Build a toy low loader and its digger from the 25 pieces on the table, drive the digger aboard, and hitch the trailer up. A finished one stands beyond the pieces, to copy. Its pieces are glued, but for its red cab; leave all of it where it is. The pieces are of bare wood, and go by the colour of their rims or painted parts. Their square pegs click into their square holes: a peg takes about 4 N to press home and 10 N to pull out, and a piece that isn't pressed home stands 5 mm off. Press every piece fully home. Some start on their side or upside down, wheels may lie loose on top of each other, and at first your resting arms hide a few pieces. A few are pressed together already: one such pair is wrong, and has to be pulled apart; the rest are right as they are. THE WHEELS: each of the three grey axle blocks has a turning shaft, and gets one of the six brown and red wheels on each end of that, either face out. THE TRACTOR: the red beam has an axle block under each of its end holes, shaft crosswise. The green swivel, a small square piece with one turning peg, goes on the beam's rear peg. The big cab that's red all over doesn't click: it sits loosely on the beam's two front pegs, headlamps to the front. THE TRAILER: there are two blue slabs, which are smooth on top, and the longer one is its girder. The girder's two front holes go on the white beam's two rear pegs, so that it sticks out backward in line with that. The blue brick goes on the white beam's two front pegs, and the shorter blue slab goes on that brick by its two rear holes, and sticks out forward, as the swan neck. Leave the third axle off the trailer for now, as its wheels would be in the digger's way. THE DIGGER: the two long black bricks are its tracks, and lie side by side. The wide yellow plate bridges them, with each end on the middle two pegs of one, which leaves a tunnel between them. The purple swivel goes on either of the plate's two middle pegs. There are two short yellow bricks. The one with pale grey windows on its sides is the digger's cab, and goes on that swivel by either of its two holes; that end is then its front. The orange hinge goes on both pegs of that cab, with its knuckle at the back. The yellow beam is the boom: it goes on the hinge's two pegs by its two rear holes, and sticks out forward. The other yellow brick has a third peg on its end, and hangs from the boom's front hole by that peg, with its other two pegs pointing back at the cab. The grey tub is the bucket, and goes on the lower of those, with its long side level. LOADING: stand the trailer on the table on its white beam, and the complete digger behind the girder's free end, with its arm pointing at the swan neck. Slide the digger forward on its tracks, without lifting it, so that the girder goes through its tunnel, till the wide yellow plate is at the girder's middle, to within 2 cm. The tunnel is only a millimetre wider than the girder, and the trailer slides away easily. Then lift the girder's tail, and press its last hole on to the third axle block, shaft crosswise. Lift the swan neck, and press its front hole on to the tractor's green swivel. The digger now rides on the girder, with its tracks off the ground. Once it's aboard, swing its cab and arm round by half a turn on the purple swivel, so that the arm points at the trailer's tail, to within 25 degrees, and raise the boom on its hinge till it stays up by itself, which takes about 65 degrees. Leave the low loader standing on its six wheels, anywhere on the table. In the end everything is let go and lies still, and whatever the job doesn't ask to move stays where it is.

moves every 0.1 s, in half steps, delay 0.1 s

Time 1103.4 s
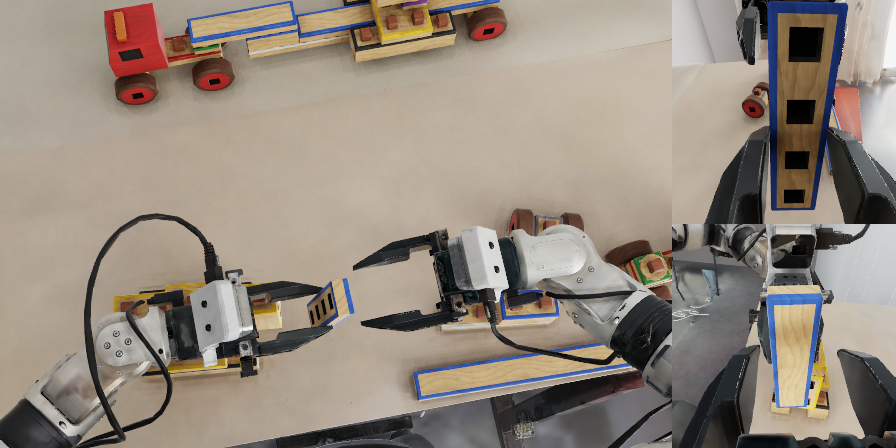C572 R506677294402509482481490598047e579664267 L501687292597516520519509402031e427671246

R483498494 L502500496
R481498494 L502500496
R483500492
R485500492
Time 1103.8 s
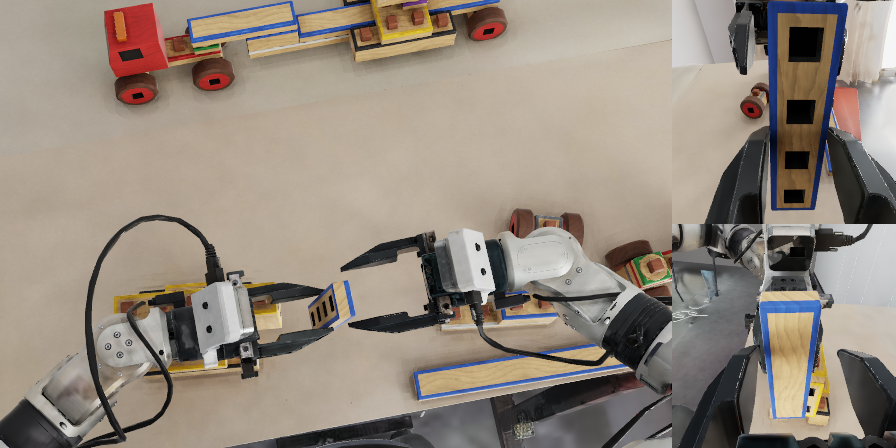C572 R504677294402509482481490598047e578665268 L501687292597515519518509402031e427671246

R489500493
R491500493
R494500495
R494498495500498500460
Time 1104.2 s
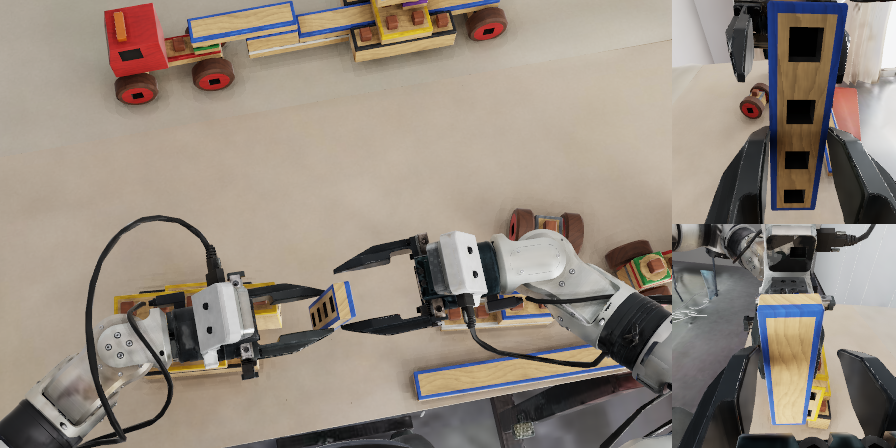C572 R503677293402509482482490598047e578665269 L501687292597515519518509402031e427671246

R496498496500498500460
R496498498500498500467
R496498498500498500470
R496498498500500500470
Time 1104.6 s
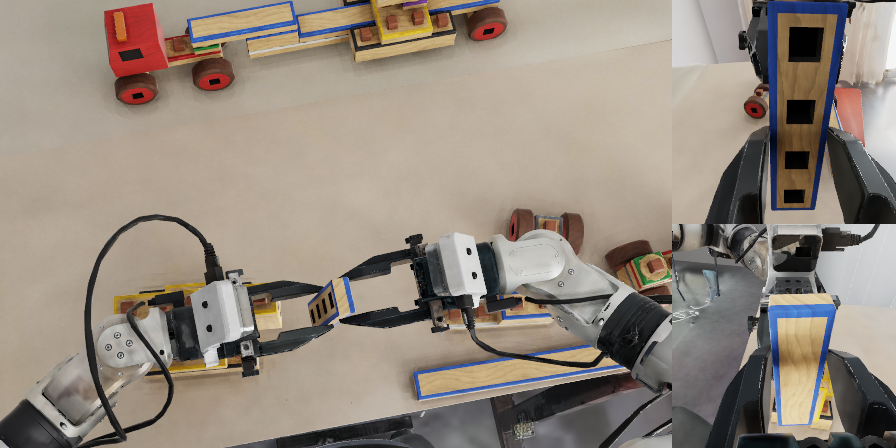C572 R503677293402509482481490598031e578665269 L501686293597515521520509402031e427671246

R496498498500498500470
R496498498
R496498498
R496498498
R496498500
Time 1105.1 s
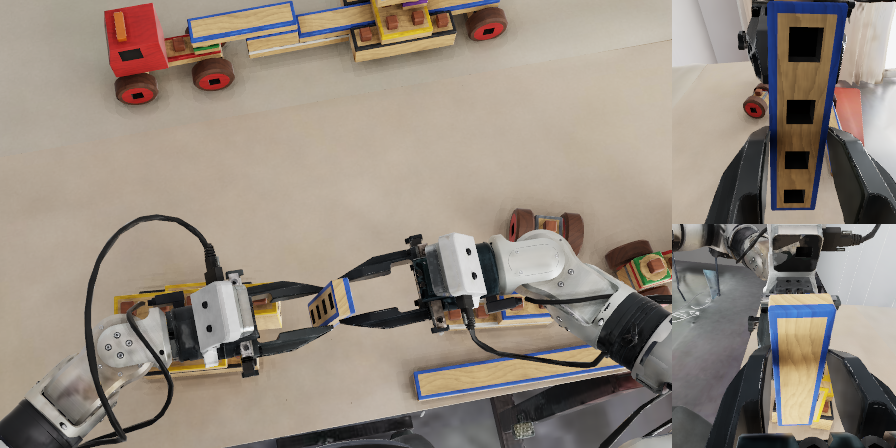C572 R503677293402509481480490597031e578665269 L501687292597515520519509402031e427671246

R496498500
R496498498
R496496498
R496496500
R496498500
R496498500
R496496500
R496496500
R496498500
R496498500
R496496500
R496498500 L500500500500500500521
R496498500 L500500500500500500521
R496496500 L500500502500498500516
R496496498 L495500509
R496496498 L495500509
